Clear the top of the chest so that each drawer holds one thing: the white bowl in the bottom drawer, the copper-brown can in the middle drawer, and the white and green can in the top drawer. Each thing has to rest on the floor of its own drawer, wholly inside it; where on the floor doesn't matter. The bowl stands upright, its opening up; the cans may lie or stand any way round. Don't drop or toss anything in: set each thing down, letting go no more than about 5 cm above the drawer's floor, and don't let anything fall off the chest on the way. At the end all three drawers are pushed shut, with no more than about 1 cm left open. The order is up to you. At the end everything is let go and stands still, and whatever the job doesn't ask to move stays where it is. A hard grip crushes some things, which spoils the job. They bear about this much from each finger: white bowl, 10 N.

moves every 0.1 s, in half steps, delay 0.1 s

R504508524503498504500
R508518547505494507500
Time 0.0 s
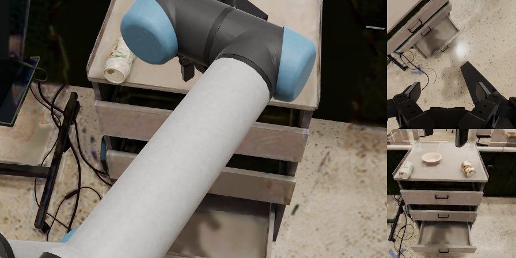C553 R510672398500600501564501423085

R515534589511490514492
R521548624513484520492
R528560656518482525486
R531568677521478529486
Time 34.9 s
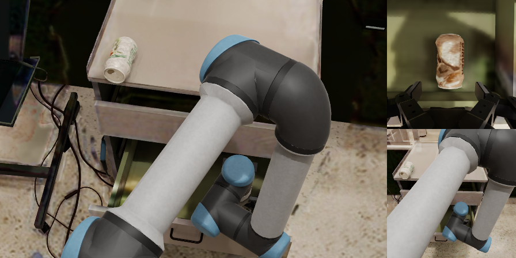C553 R533832426504598520598500482082

R472534344
R480574402
R488598453
R495588495
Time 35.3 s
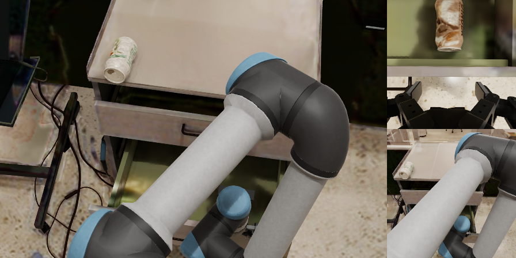C553 R530837410504598520598500482082

R502570524504500499500
R506546536
R507526541506500499500
R507514541
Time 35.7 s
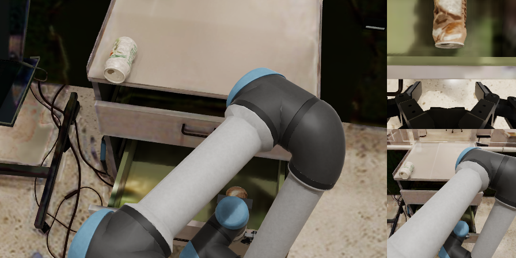C553 R531845412504598521598499482082

R505506542506500501500
R511504565514500500500
R514500587522500496500
R522498618532500495500
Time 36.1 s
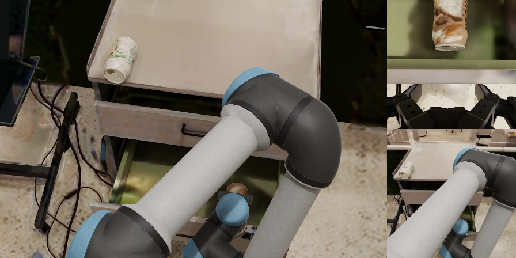C553 R532846418505597525598500482082

R525498640539500493500
R527496654545500492500
R529496661549500492500
R527496662547498492500
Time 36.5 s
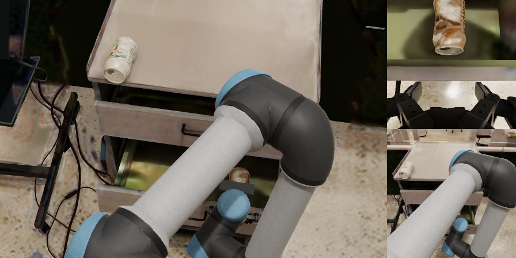C553 R535846434508591540598500482082

R526494660547498492500
R523494636537498494500
R519494614530500495500
R514496587520500497500
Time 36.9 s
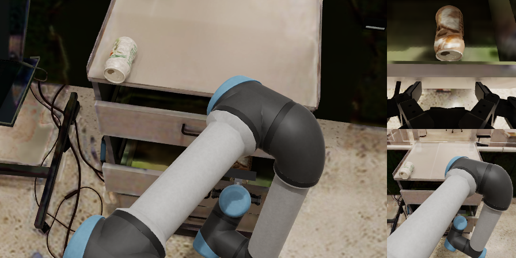C553 R538846452510583556598500482082

R509496565514500498500
R505498544508500499500
R502498526
R500498514
